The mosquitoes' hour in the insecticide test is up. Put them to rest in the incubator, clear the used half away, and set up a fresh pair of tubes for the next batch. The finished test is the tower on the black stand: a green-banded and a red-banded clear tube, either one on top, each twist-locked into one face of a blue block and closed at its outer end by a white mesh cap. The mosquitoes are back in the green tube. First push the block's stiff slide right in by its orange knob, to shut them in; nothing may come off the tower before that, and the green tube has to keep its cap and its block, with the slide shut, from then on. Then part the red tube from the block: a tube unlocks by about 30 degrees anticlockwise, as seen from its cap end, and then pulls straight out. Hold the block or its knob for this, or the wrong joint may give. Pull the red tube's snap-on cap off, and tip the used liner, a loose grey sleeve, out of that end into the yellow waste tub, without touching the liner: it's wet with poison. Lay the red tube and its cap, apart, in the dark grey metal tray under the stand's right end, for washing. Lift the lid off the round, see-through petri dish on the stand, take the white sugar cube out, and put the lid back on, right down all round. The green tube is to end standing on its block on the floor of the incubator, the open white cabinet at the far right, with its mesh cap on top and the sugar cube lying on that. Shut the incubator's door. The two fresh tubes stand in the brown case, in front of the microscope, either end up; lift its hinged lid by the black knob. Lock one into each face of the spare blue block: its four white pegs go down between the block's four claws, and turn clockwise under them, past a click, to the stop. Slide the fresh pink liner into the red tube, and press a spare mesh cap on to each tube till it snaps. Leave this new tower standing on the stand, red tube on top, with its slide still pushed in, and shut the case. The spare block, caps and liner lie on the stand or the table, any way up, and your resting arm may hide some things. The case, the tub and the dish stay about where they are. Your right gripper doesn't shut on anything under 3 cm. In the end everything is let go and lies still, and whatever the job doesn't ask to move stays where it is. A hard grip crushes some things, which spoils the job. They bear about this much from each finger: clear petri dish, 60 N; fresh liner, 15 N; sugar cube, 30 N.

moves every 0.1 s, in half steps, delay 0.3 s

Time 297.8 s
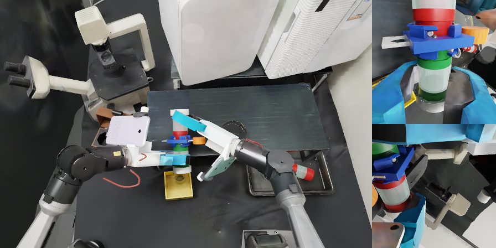C567 R492661327418523552454419464054 L496675298569567528572436474033

R497502498 L499498504
R497502498 L499498504
L499498504
L499498504
L499498504
L499498504
R498500499500498500524 L501498503
R498500499500498500524 L501498503
R498500499500498500518
R506498509 L505502489
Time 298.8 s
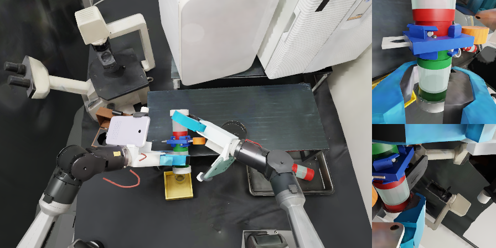C567 R491661326417523551455419464066 L495675299569566529572436474033

R506498509 L506502487
R507498507 L505502489
R507500507 L505502489
R513494506 L504502491
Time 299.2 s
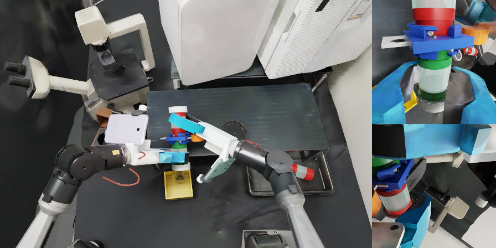C567 R491661325417523550455418464076 L495675300569566530573437474033

R518492505 L504502491
R535482505500504500500 L503502492
R547470505501506498500 L502502494
R560462500503514492500 L493498496502502501490
R568456493503522488500 L486494495505502503490
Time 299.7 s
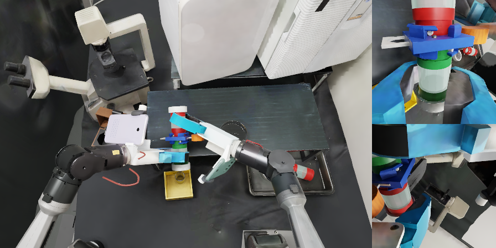C567 R493662325416524550455418464076 L495675300569566531573436474033

R566460489503526485500 L464486502513500506490
R561464488501528484500 L446476509520498509490
R552470499503524488500 L427474525533496512490
R543474508506520492500 L418482539540494515490
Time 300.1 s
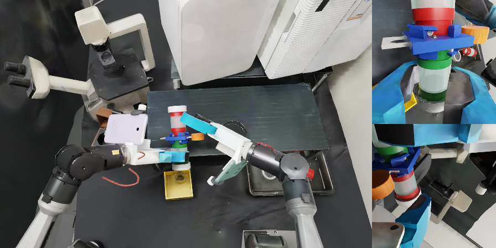C567 R502657321422530555448421469076 L493673300569565533573437473033

R533476515506516495500 L437494532533496512490
R526478518507514497500 L452502545534496511490
R521476519507512500500 L461504558539496510490
R516476518509510501500 L468502568546494507490
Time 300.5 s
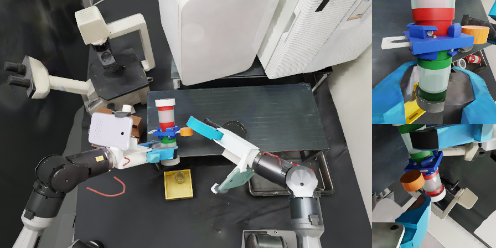C567 R505656319427534559442423473076 L484668304565561545576445465033

R515476517509508501500 L476496571552494506490
R515478517509508501500 L488492567554492503490
R513480513507506500500 L497488561554492503490
R509484511504504501500 L507486551554492503490
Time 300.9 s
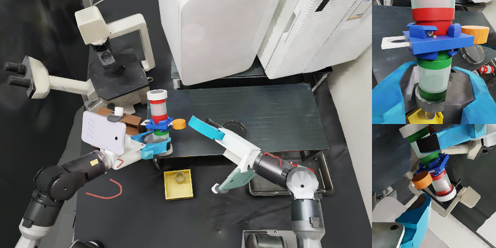C567 R507656319428535560442423475076 L480669314563551559578456456033

R505488506 L511484544554492503490
R503494502 L512484539554492505490
L513482538556490507490
L515480535557490509490
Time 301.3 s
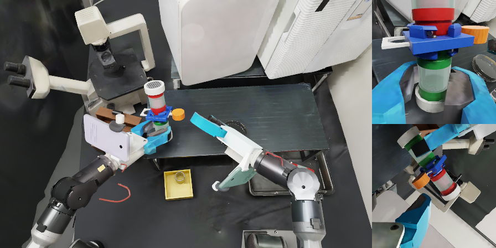C567 R508653321430533563441424474076 L482670324559531574580471448033

L518484534554488513490
L512488525538492511490
L508500517527494511490
L508508510519496511490
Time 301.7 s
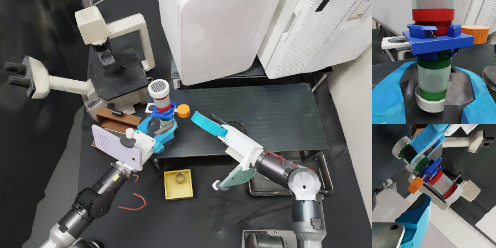C567 R508653321430533563441424474076 L485669329555512582583486446033

L510512507518498512490
L512514503515500513490
L509510501512500511490
L508506498513502509490
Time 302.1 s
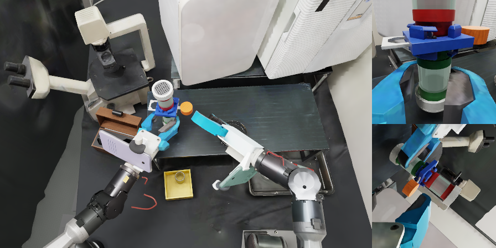C567 R509653321430533563441424474076 L486670332552506585586493449033

L508508496512504508490
L506510495510504507490
L506508495507504507490
L505502496507502507490
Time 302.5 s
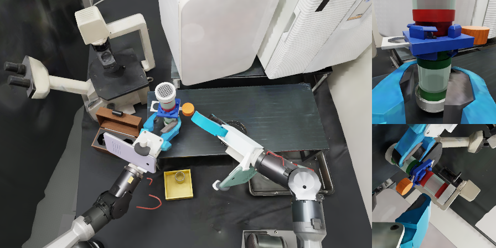C567 R508653321430533563441423474076 L487673333550505586586496450033

L505498496507502507490
L503496495508502506490
L503496495508502506490
L503496495508502506490
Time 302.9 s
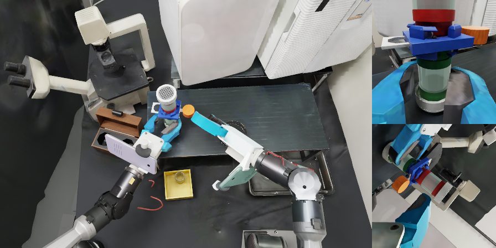C567 R508653321430533563441423474076 L487675333551505586586496449033

L506496495505504506490
L505496496504504505490
L504498498
hold
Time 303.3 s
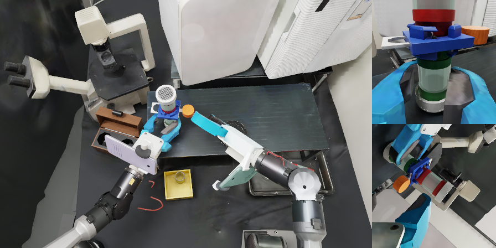C567 R508653321430533563441423474076 L487674333551503586586499449033

L497502501
L497504501
hold
hold
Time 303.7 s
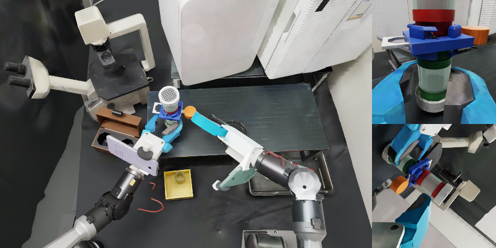C567 R508653321430533563441423474076 L488674332552503585585501448033

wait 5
L500504500499500502490
L498510499496500502490
L498514499
L498516499
L497510501
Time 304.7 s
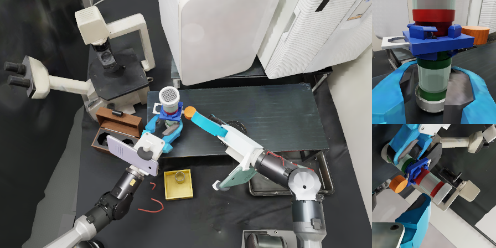C567 R508653321430533563441423474076 L488675332553504585585500447033

L499508502499498502490
L499508502
L498506503
L498506503
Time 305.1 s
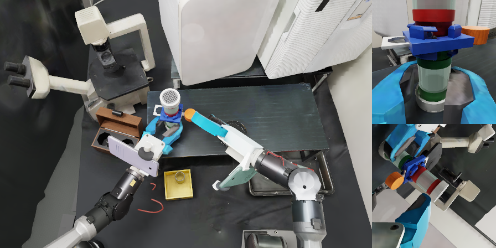C567 R508653321430533563441423474076 L488677331553506585585500447033

L498506503
L499506502
L498506503
L498506503
L501506503
L499506502
L500506500
L503506499
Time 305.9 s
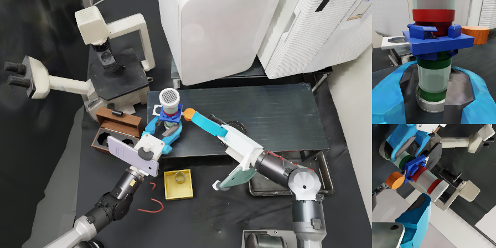C567 R508653321430533563441423474076 L487677332552506585585501448033

L503504499
L503504499
L503506499
L503504499
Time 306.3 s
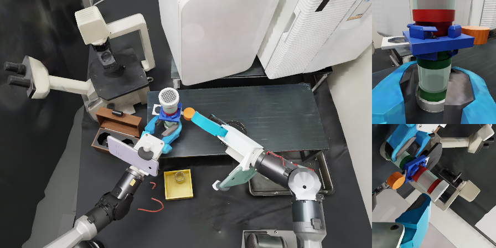C567 R508653321430533563441423474076 L487677332551506586586501448033

L501504498
L501504498
L501504498498502499524
L501504498498500499524
L501504498498500499519
L501508498
L501510498
L501510498
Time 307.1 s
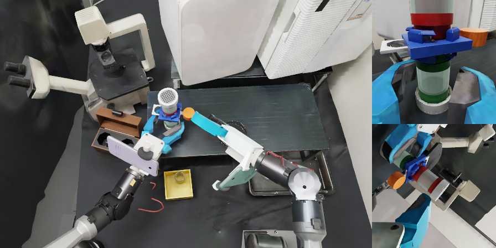C567 R508653321430533563441423474076 L487676332551504586586501448055

L501510498
L497508491
L491506484
L481500468
L471494454
L458496448
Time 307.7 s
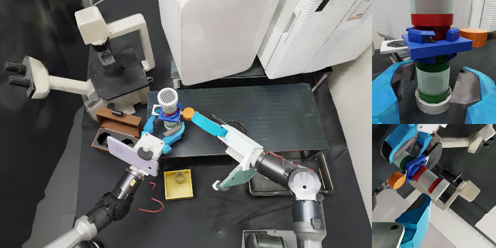C567 R508653321430533563441423474076 L487676332551505586586500448055

L448502448499498504500
L433508464499496504500
L421512478498492503500
L437512489498494503500
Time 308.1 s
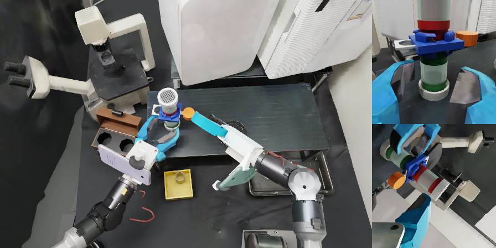C567 R508653321430533563441423474076 L481674324551504586586499449055

L436512502488492507500
L429512515479492510500
L426510517469492513500
L427504516467494514500
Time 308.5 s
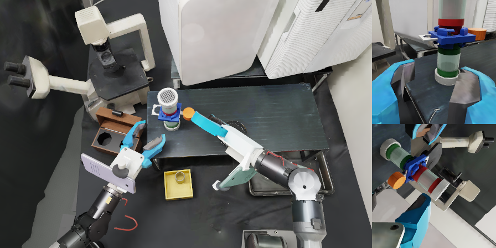C567 R508653321430533563441423474076 L470675321548506588588499452055

L426506513464496517500
L419512513463496519500
L420522518466492518500
L429532519473492515500
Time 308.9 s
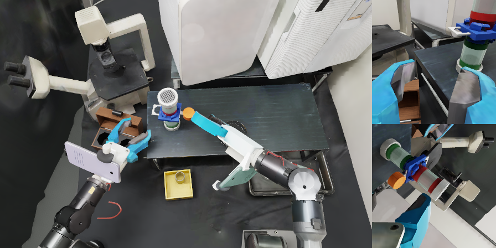C567 R508653321430533563441423474076 L457675325543524587590495457055

L439534519478490514500
L455528513484492509500
L461520515490492508500
L467516516493492507500
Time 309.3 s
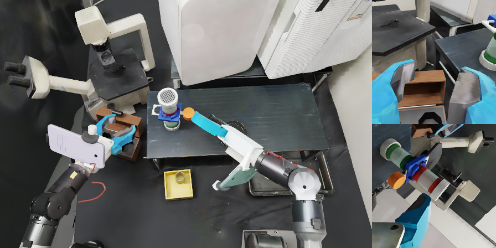C567 R508653321430533563441423474076 L446677328536541584592496462055

L470514516494492505500
L472514513495492504500
L475512512495492504500
L479510510498494503500
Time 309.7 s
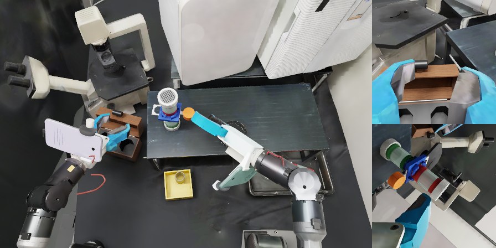C567 R508653321430533563441423474076 L441679330532545583594498465055

L478508511498494503500
L479508513498494503500
L481508514498494503500
L482504512
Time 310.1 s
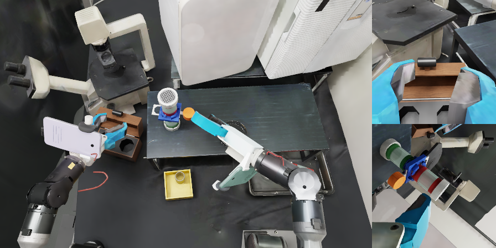C567 R508653321430533563441423474076 L439681331529547583595499468055

L486498510
L487496508
L490496508
L490498508
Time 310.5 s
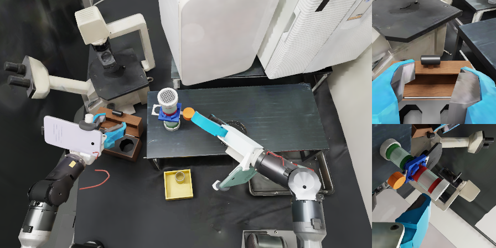C567 R508653321430533563441423474076 L437682332527549583595499469055

L491498506
L491498506
L493498503
L496498502
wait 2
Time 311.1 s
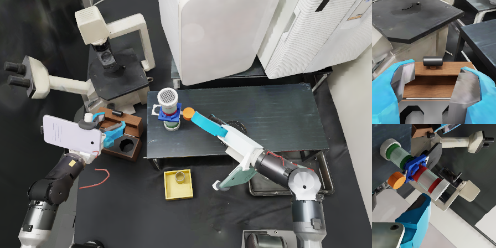C567 R508653321430533563441423474076 L436682333526548583595500470055

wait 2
L503504507
L504508512
L507512522
L508514527
L508510520
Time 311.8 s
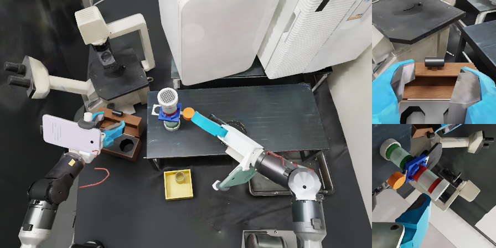C567 R508653321430533563441423474076 L436682334526548584596500471055

L512508518
L514504515
L514504515
L515504513
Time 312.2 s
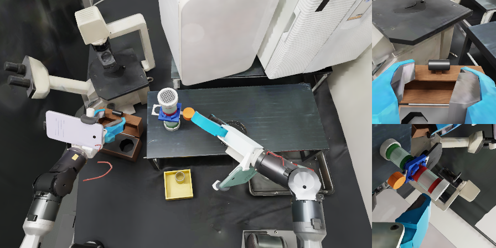C567 R508653321430533563441423474076 L436685338524549584596500472055

L515506513
L515506513
L514504512
L513502506500504500494
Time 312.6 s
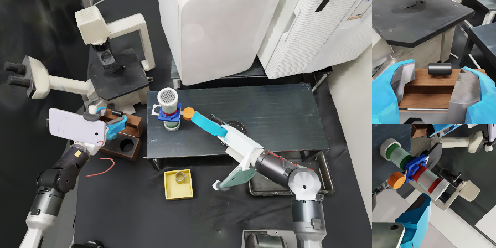C567 R508653321430533563441423474076 L436686340524549584596500472055

L513498502500504500494
L513496499501504498488
L511498498501502498488
L509500497500502500488
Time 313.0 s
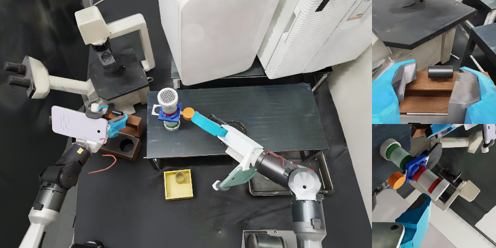C567 R508653321430533563441423474076 L437687342525549584596501471048

L509502497498502499488
L508502496500502500488
L502502497500500500488
L498502499500500500488
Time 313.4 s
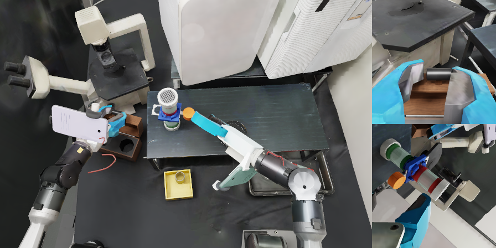C567 R508653321430533563441423474076 L438686342525548584596500471031

L497502498500500500488
L497502498500500500494
L498502499500500500494
L498502499500500500494
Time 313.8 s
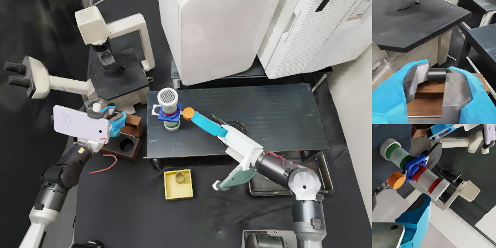C567 R508653321430533563441423474076 L439686342526548584595500470025

L498502499500500500504
hold
hold
L498498492
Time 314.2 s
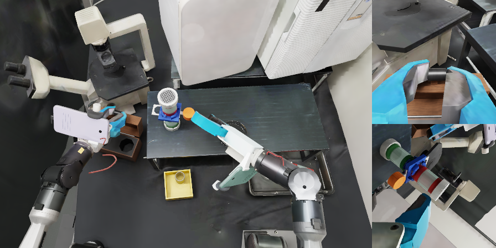C567 R508653321430533563441423474076 L439686342526548584595500470025

L495496482497500501500
L490494464494500501500
L487492452493500503500
L483496443492500502500
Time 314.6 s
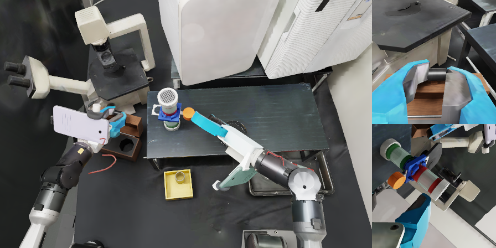C567 R508653321430533563441423474076 L439686341526548584595500470025

L483500440492500502500
L481508439493500503500
L481512439492500502500
L482520442492500502500
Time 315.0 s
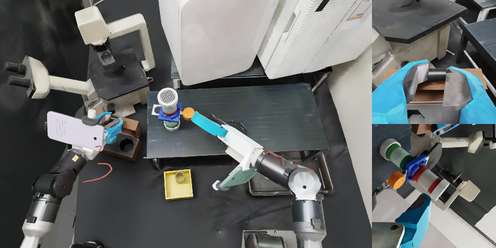C567 R508653321430533563441423474076 L436684333526551582595500470025

L482524444492500502500
L483530447493500503500
L483536450493500503500
L484542453493500503500
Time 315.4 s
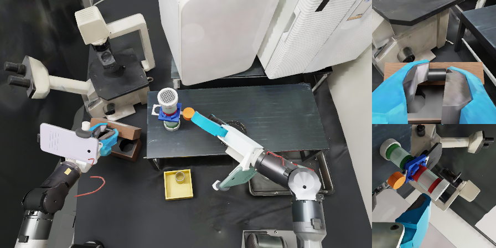C567 R508653321430533563441423474076 L433686324525553581595500470025

L485544458492500502500
L487550462491500503500
L488550468493500503500
L492536480
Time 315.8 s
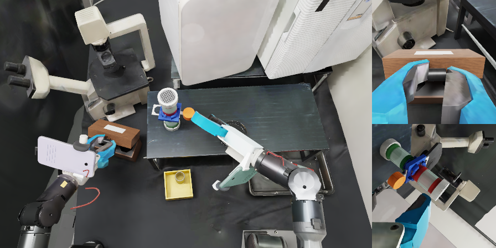C567 R508653321430533563441423474076 L431692316525556579595500470025

L493530486496500502500
L496522492
L496514495
L498512496500500500500
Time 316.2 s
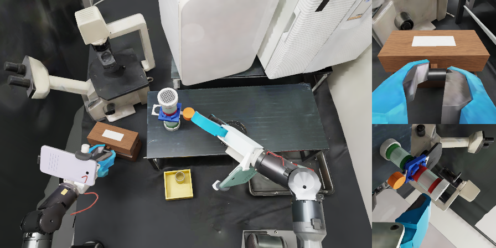C567 R508653321430533563441423474076 L429700311524560576595500470025

L497510498
L497512498
L498510499500498500500
L498510499
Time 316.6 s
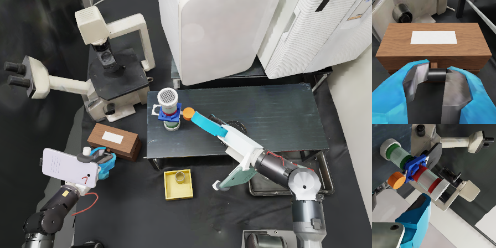C567 R508653321430533563441423474076 L429703310524560576595500469025

L498510499500498500500
L496510499
L496510499
L497510501
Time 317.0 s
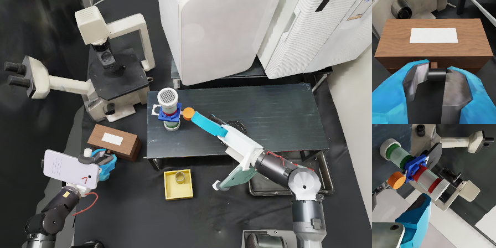C567 R508653321430533563441423474076 L429705309524560576595500470025

L498510499
L498510499
L498510499
L498510499
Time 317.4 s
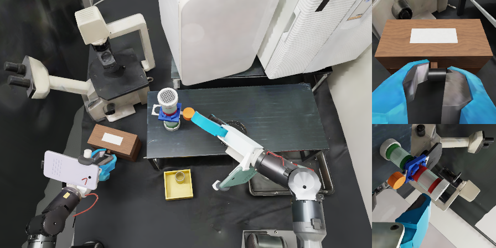C567 R508653321430533563441423474076 L429705310524559577595500470025

L498508499
L498508499
L498506499
L498506499
L498504499
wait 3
L498502499497500501528
L498502499497500501528
L500498500500500500516
L504492501
L506492502
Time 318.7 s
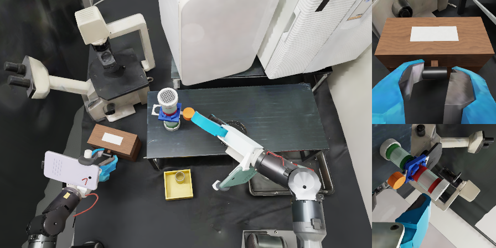C567 R508653321430533563441423474076 L428706309523560576595501470050

L504494501
L503494502
L501484498
L501476496
L497458486
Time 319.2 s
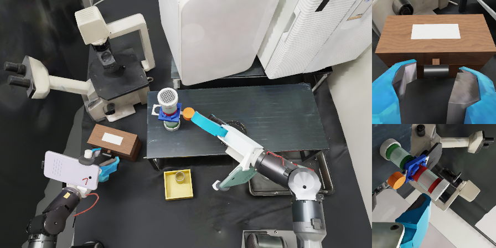C567 R508653321430533563441423474076 L428706309523561576595501470051

L493442481
L493444481
L494452484
L497470491
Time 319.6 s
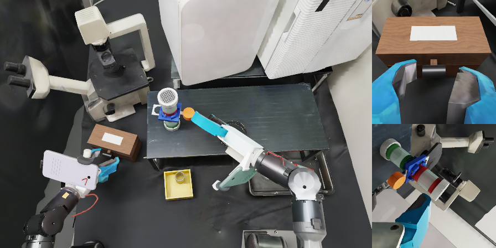C567 R508653321430533563441423474076 L428702307524562575595500470051

L499482494
L498488499
L498488499
L497488501
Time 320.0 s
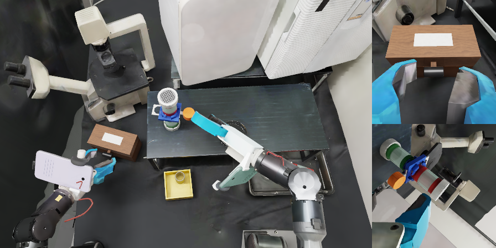C567 R508653321430533563441423474076 L428698306524562575595500470051

L497488501
L500488500
L500492500
L500496500
